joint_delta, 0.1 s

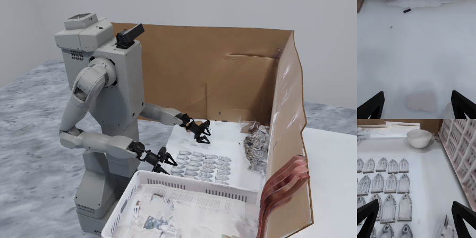R joints 32 -3 -3 126 -5 -26 0, 440 -248 142, 93 -1 -36, -2 -100 -2, 89. L joints -14 5 -11 -109 16 42 -31, 520 199 45, 75 21 -63, 20 -98 -9, 77. Camera 887 -1392 1306, -28 78 -56, 94 34 0

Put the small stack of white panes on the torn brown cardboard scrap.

R500500500500500500500499 L500516490510520484489491
